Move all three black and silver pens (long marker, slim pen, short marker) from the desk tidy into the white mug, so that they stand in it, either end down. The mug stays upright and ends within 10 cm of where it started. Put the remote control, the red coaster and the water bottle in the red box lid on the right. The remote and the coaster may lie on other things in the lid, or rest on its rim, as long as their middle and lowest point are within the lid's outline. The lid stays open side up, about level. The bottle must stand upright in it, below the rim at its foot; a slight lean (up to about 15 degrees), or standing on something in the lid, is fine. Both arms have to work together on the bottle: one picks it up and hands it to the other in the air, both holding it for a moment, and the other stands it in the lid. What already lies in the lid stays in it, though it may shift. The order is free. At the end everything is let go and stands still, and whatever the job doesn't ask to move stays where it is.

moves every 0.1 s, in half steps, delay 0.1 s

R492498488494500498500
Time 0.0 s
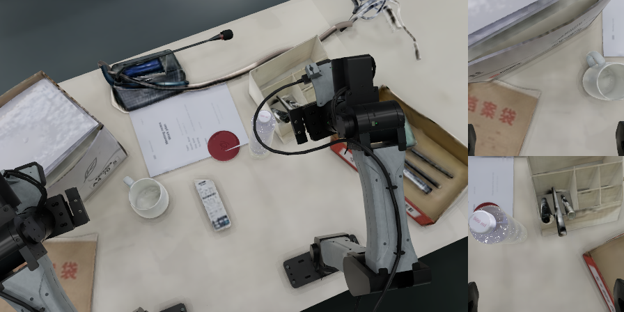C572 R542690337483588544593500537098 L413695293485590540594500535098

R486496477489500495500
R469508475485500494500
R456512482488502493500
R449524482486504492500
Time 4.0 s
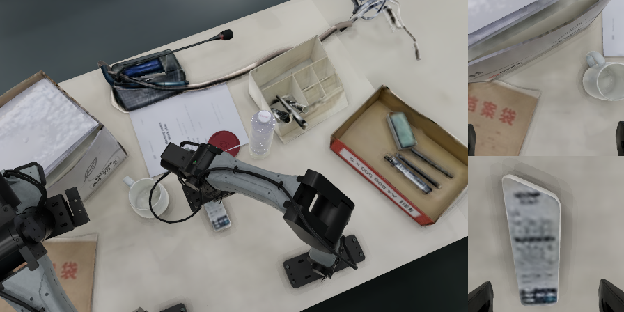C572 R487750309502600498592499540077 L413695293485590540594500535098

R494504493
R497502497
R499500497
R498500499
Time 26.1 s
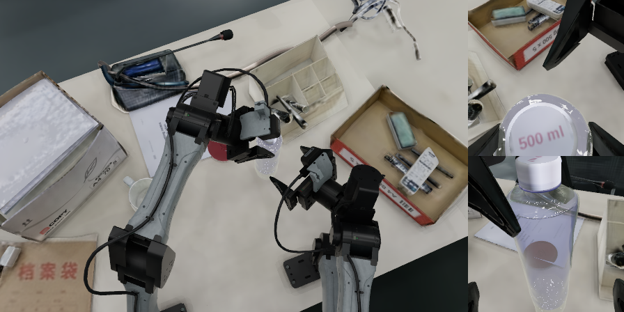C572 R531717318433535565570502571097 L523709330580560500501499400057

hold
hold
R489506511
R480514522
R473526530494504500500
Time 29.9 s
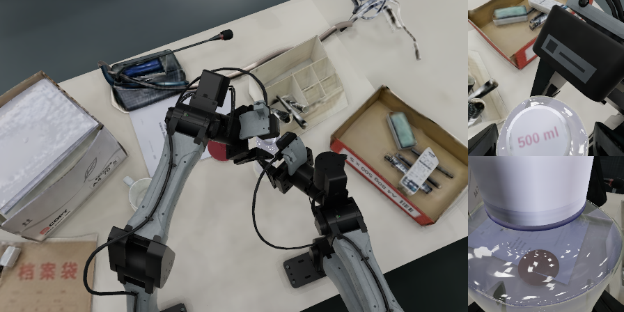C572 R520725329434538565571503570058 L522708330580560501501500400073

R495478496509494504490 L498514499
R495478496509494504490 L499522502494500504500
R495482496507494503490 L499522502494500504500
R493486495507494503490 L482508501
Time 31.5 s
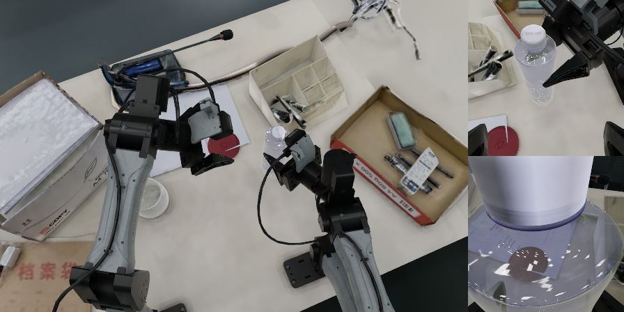C572 R526723331438538569575502567058 L497694324578561515522496402081

R552458517513510499490 L414512467479448509500
R550460514514510497490 L414516467478446511506
R550460516514510497490 L413516469478446511506
R552464517512512496490 L414516467479446509505
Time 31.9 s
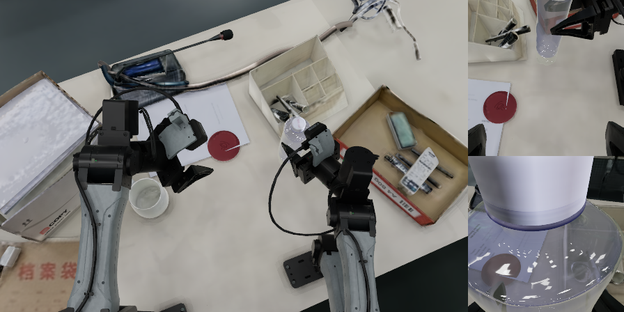C572 R536719335446534577581498558058 L484693319570565529545490411085

R552468517510512496490 L411518468481446510500
R553470517510512496490 L412520467481446510500
R553470519510512496490 L412522467479448509500
R555470520512514496490 L413524465479448509505
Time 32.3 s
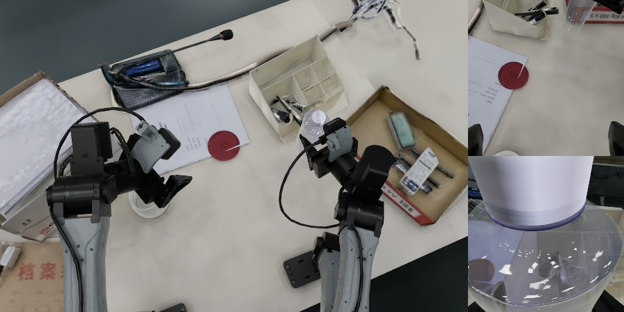C572 R547716338455532583587494549058 L471692313559569542567487427088

R555470520512514496490 L411524464479448509505
R555472520510514496490 L412524462479446509505
R555476520508514497490 L412524462480446507500
R556478521508516497490 L411524460480446507500
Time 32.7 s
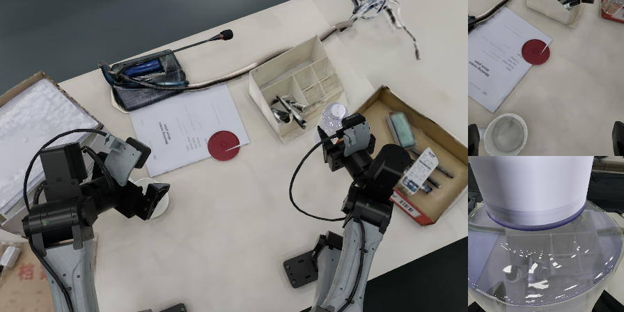C572 R557714341464529589591491540058 L458692308545573551584485447093

R559482520508518497490 L411526460480448507500
R559486520505518498490 L411524460480448507500
R559490520504520500490 L411524460480448507500
R559496520502520501490 L411524458480448507500
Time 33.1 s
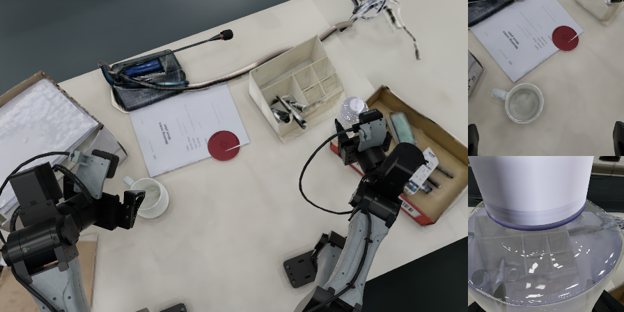C572 R567713344474527593595489530058 L444692302529577556595485472094

R562504518499522502490 L411524458480448507500
R564514517495524507490 L412522456480448507500
R564520517494526509490 L410520455482448508500
R559528515494526510490 L411516453482448508500
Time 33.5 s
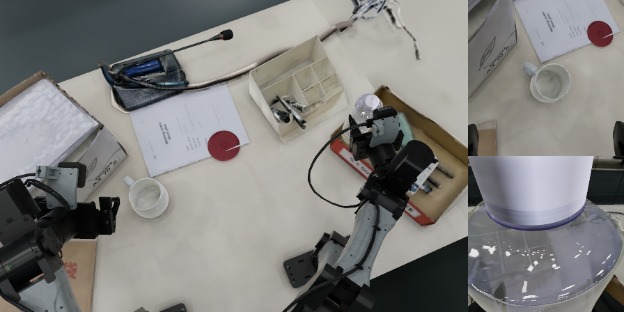C572 R576716347483528594597491521058 L431694296513582556599485498094

R556536512491524511490 L411512453481448510500
R548546509488522513490 L411510453483448510500
R541554506488520514490 L408504454485448511500
R531556504491518511490 L407504454484448508500
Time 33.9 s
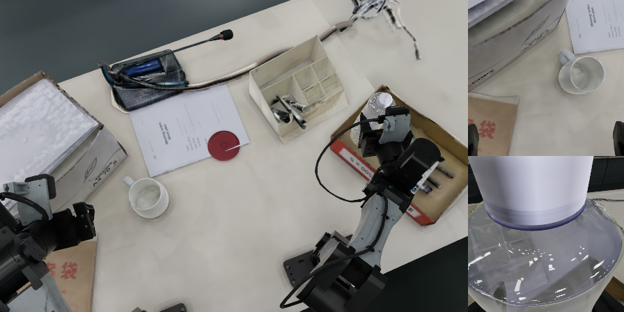C572 R583721350490530595599495512058 L418695290497586551597489524094

R524560499491516511490 L412504456484450508500
R514556493489512511490 L434508467485462505500
R510552491489510511490 L441508470487466506500
R507544492493508508490 L445504471487470506500
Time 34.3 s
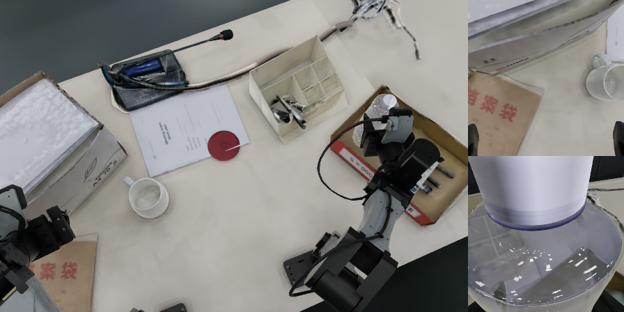C572 R587726351494532595600498507058 L407695284485588545590493544094

R505544493494508509490 L447504472487470506500
R504544491493508508490 L451504476490474504500
R502538490493508508490 L463506481490480503500
R501536492493508508490 L466502482490482503500
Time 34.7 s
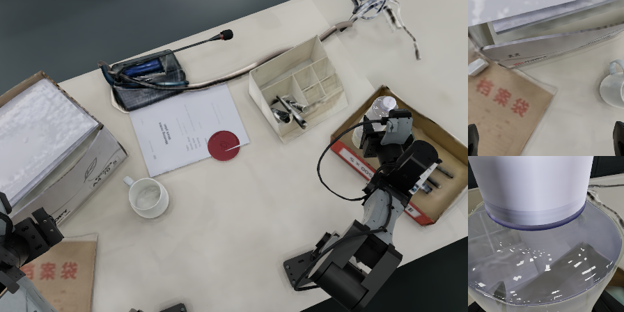C572 R587729351495532595600499506058 L401695281479589541584495554094

R503536493493508506490 L467502485492482503500
R501540492493506506490 L468500483492482503500
R499540491493506506490 L468500483490482503500
R499540491493506506490 L468500483490482503500
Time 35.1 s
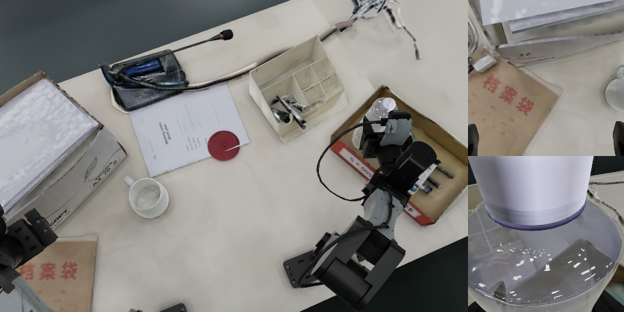C572 R588731352495532595600499505058 L399694280476589539581496558094

R500536489493506508490 L470502484490484503500
R498536488493506508490 L476504486492488503500
R496536488493506508490 L481504488492490503500
R496536488491506507490 L483506489493492501500
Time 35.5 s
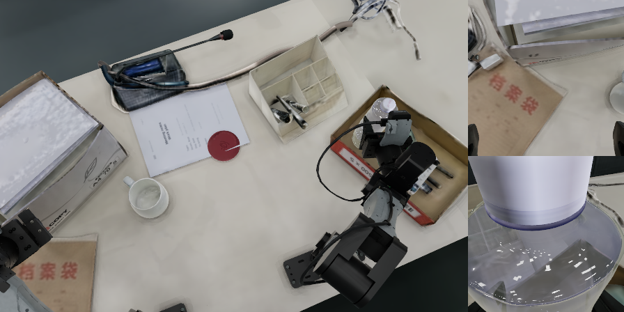C572 R588732352496531595600498505058 L397694279474589537579498561094

R496536488490506509490 L483506489493492501500
R496536488490506509490 L484506491493492501500
R496536488490504509490 L488504493495494502500
R496534488491504507490 L491502494
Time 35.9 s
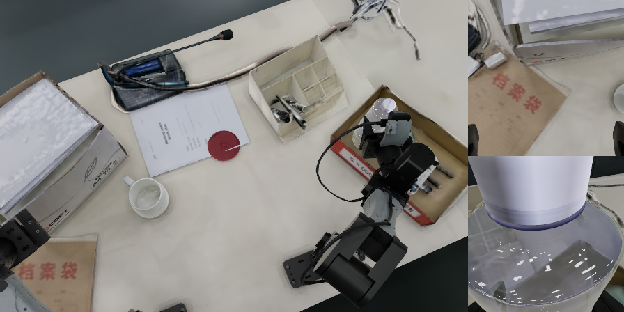C572 R588732352496530595600498505058 L395694278473590535578499563094

R496534490491504507490 L495500496
R496534490491504507490
R496534490490504509490
R497534490490504509490
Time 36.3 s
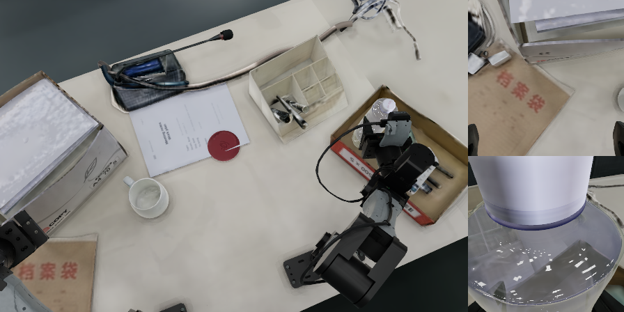C572 R588732352496530595600498505058 L394695277472590533577500564094

R497534490490504509490
R497522490490504509490
R497510490490504509490
R497506490491504507540
R500506496493502506540
R504496502500502500524
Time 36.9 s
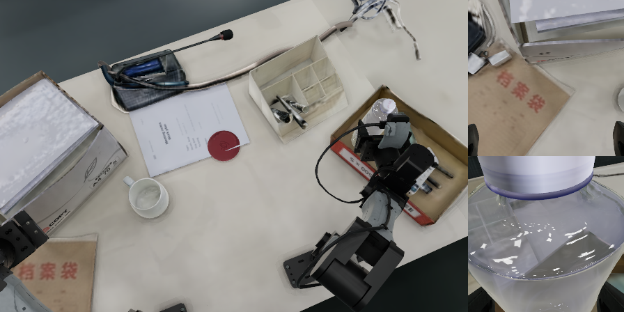C572 R587734350496535594600502504085 L394695277472590533577500564094

R503490503
R503490503
R503490503
R502484484
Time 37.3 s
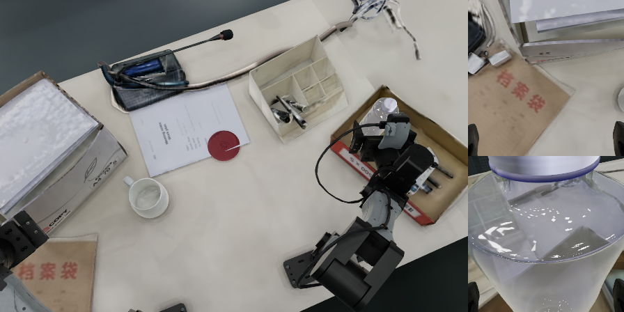C572 R587734350497535593600502503097 L394695277472590533577500564094

R501478466
R490468444502496496500
R476464432500488494500
R447468449497478490500
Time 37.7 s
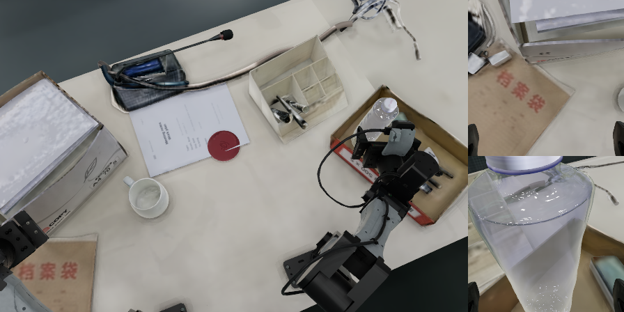C572 R588732343500539592600505498097 L394695277472590533577500564094

R426470470496470483500
R417476492490466481492
R415476507487464480492
R425476521484466476484
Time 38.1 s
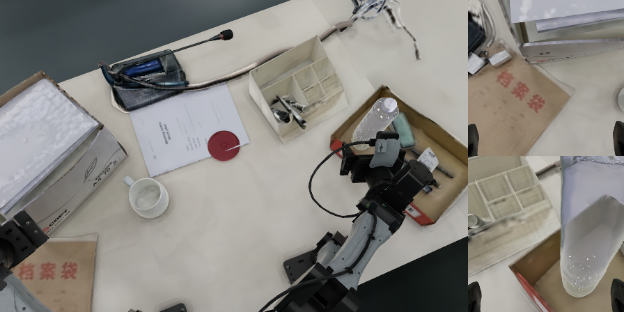C572 R576733336488548587599507510092 L394695277472590533577500564094

R433480527481470477484
R438486535479474478484
R444494542476476479484
R445502545473476481484
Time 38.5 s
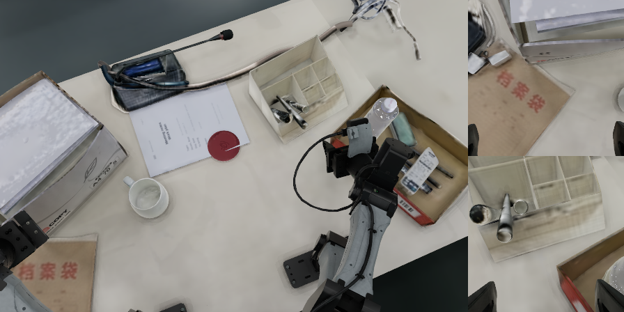C572 R562733339475561575595503530068 L394695277472590533577500564094

R452502545475478481484
R469494535484486485484
R476490533493488486489
R476490531494490489500
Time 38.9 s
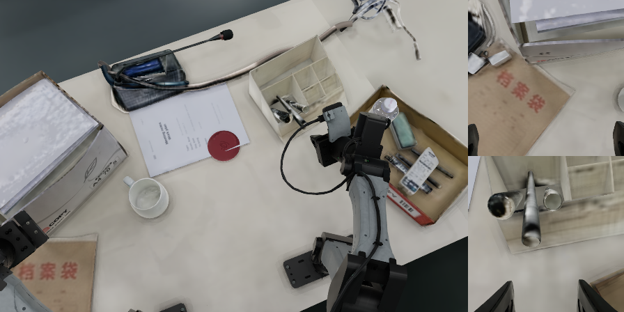C572 R554737344470575560591504540045 L394695277472590533577500564094

R475494531491488490500
R478494528492490493500
R487486523500494496500
R489486521503496497500
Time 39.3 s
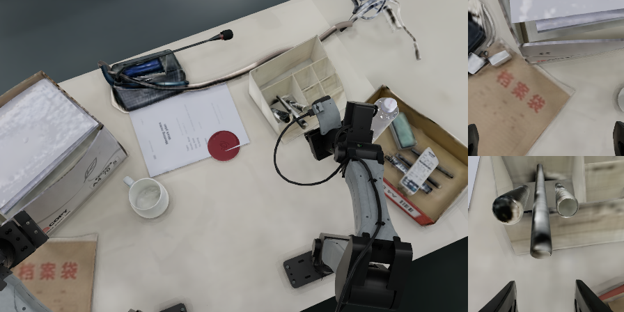C572 R551740347470580552589504545043 L394695277472590533577500564094

R489486521503496497500
R488490523503496497500
R489488526505496498500
R489488528507496499500
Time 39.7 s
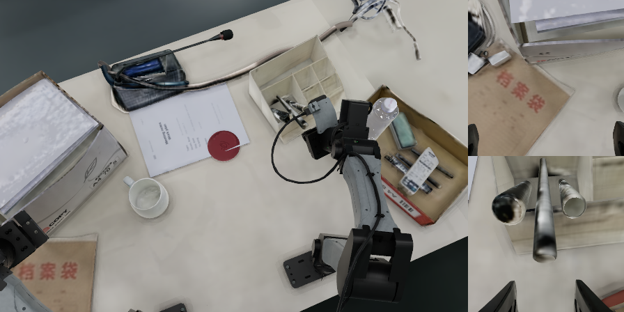C572 R549742348471582549589504546043 L394695277472590533577500564094

R489486526507496499500
R491482522506498500500
R492480519506498500500
R494476519506498500500
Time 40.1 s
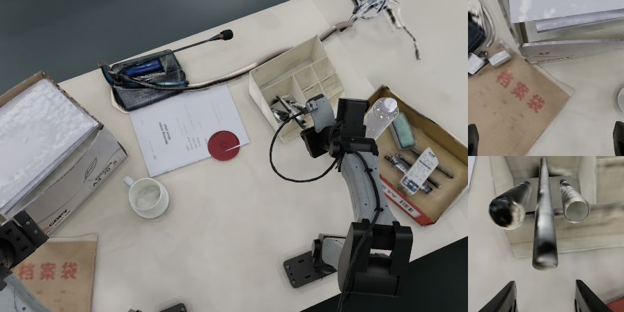C572 R549743349471582549589504546043 L394695277472590533577500564094

R494476519509498499500
R494476519509496499500
R495482513506498500500
R497488507
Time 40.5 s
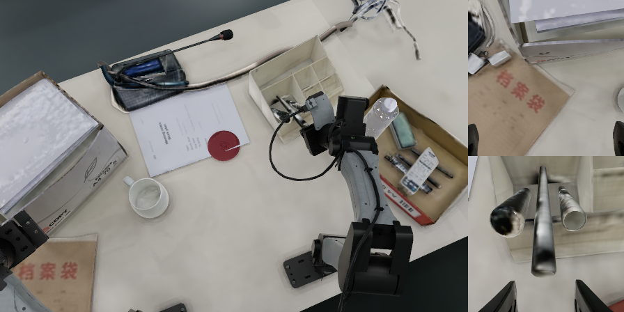C572 R548742350471581551588503547042 L394695277472590533577500564094

R497494503
R497496501
R497496501
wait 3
R494510510
R486522518502498501500
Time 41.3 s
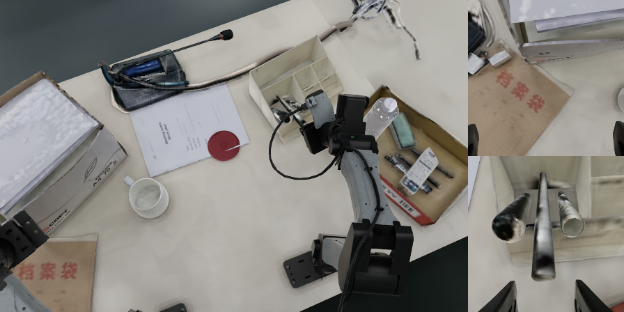C572 R548740352471580552588502547042 L394695277472590533577500564094

R483540521
R485552516494500500500
R493548501491502501500
R500538489489502500500
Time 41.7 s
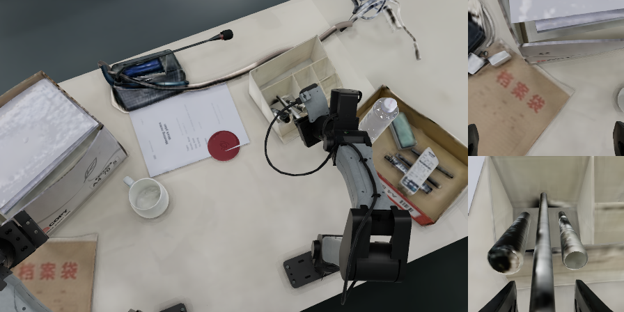C572 R545743357469578555587500549042 L394695277472590533577500564094

R505530483490502498495
R505528483490502498495
R505528483490502498492
R505528483490502498492
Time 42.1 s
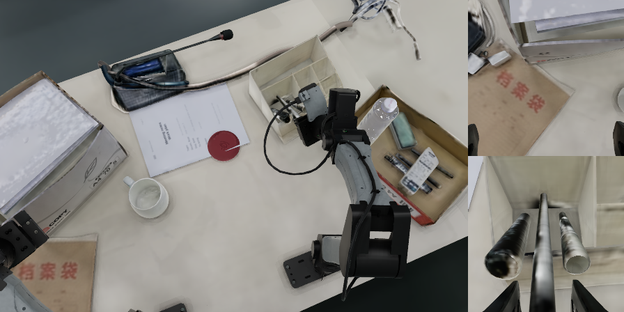C572 R545743358469578554587501549037 L394695277472590533577500564094

R504528484492502499492
R504524484492502499492
R503516488494502500492
R502506496498500499492
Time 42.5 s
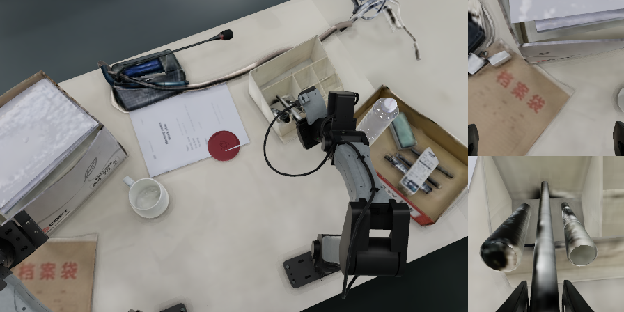C572 R545746356470580552587502548025 L394695277472590533577500564094

R501502498500500500492
R501502498500500500492
R501502498500500500492
R501502498500500500495
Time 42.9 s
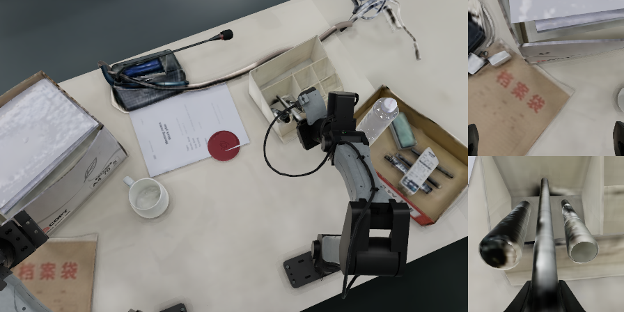C572 R545747356470580552588502548019 L394695277472590533577500564094

R501502498500500500495
R502472494500500500506
R505442489
R503398488
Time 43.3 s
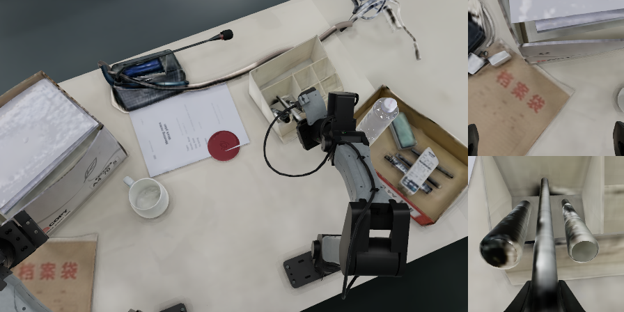C572 R545746355470581550588503548019 L394695277472590533577500564094

R501360498506500500500
R479362504508506501500
R455378504507510503500
R457418500505510504500
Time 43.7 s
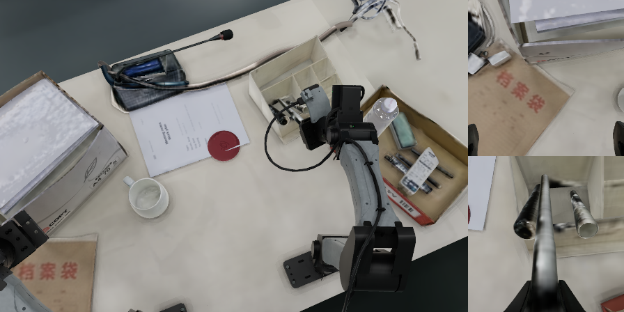C572 R543733349470585543588507547019 L394695277472590533577500564094

R454436492498516506500
R448440483493520506500
R434436477491522507500
R431434479491524507500
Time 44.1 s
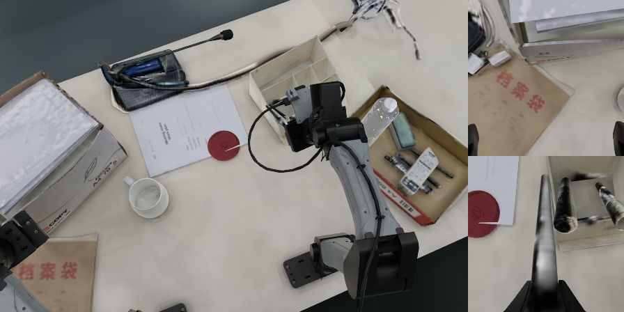C572 R534729343471589535590512543019 L394695277472590533577500564094

R431434479490526509500
R431440479488528508500
R431448479485528509500
R429454478484528508500
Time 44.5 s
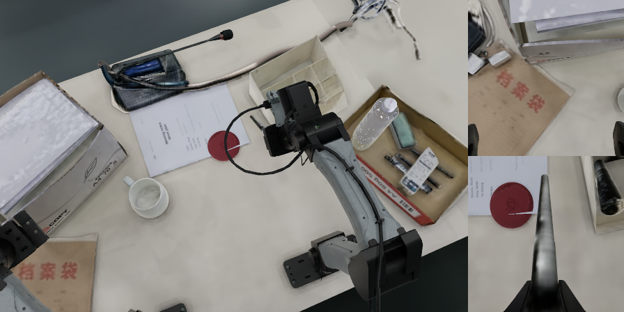C572 R522723336472592526592518534019 L394695277472590533577500564094

R427452477483528510500
R424452476483528510500
R422452475483528510500
R422454473483528510500
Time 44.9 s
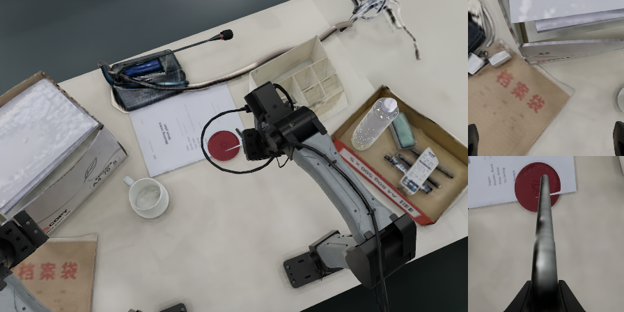C572 R511720329473595515595523522019 L394695277472590533577500564094

R421454472482528512500
R420456470480528511500
R417456466480526513500
R415456464478526513500
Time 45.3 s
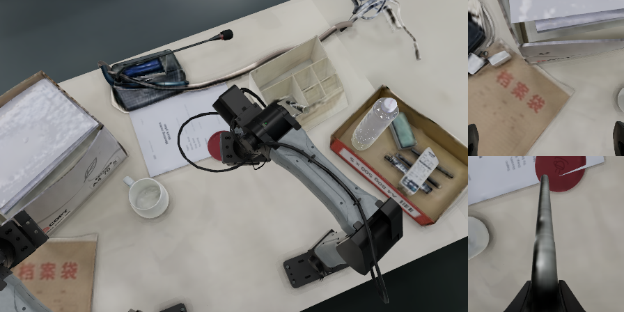C572 R499717323475597507597525509019 L394695277472590533577500564094

R413456460477524514500
R411456458475524514500
R410456455474524515500
R411456453472524515500
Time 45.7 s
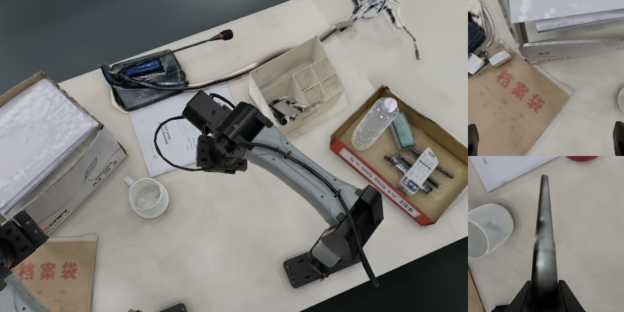C572 R487714317474596497596526495019 L394695277472590533577500564094

R412458451472524515500
R412458451471524512500
R413458450472524510500
R418460452472522510500
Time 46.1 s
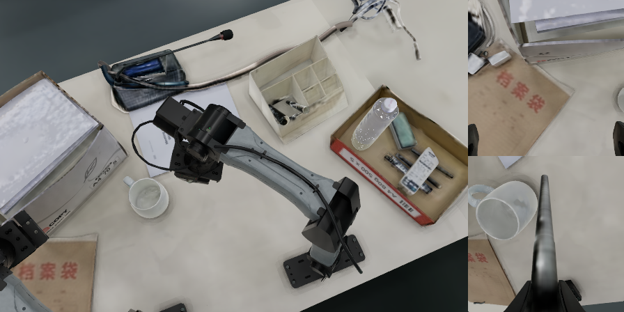C572 R474711310470595487594527481019 L394695277472590533577500564094

R437464464478518511500
R448468468481514510500
R453468472484512508500
R453470472485510509500
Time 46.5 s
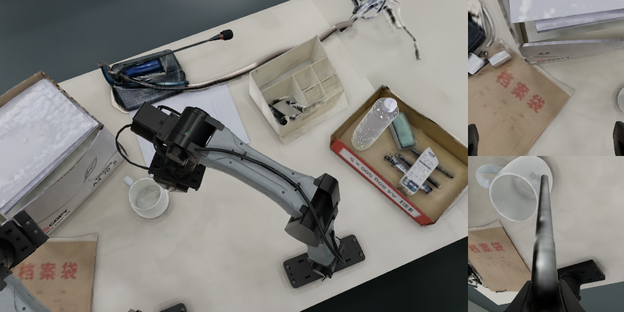C572 R466709305468593480592525470019 L394695277472590533577500564094

R459472475486508507500
R468474478489506506500
R470476484491504507500
R472480484493502508500
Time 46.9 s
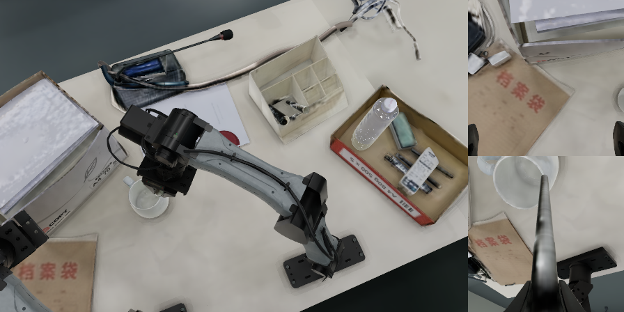C572 R461708302467591476591523464019 L394695277472590533577500564094

R472482484493502508500
R472484484493502508500
R470484484493502508500
R476482486495502507500
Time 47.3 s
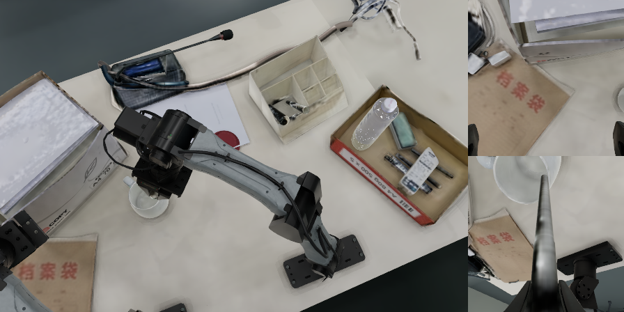C572 R458708301467591474590522462019 L394695277472590533577500564094

R481482488497500507500
R486480492499500508500
R488480493499498508500
R489480491499498508500
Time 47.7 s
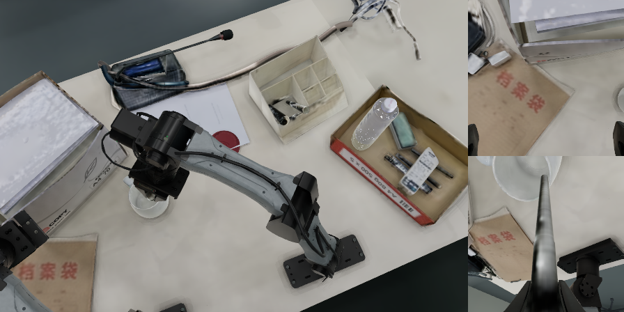C572 R457708301467591473589521460019 L394695277472590533577500564094

R490480494499498508500
R491482494500498506500
R493488495
R497496497
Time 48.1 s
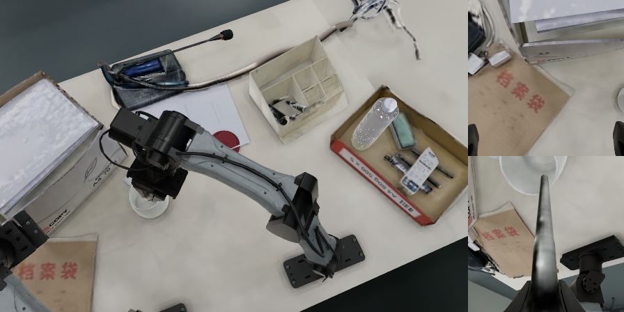C572 R456706300464589473589524461019 L394695277472590533577500564094

hold
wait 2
R497518503
R493532506
R494558510
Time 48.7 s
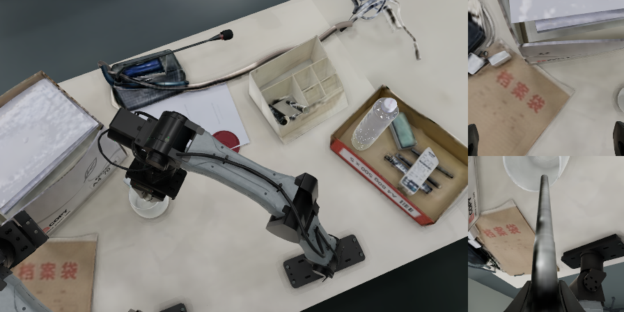C572 R455706300463589473589525461019 L394695277472590533577500564094

R497572512
R501574513
R503564514
R506542511
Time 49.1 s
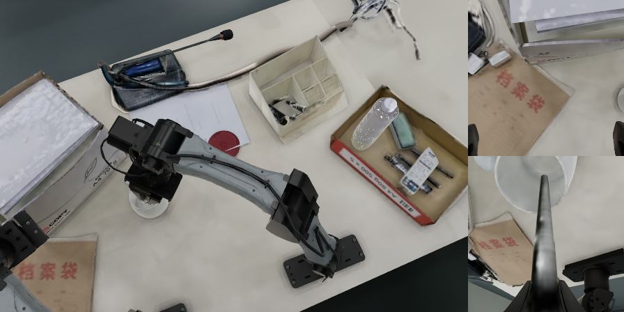C572 R452719301465589472589523461019 L394695277472590533577500564094

R508532512
R506528513
R507530514
R507526514
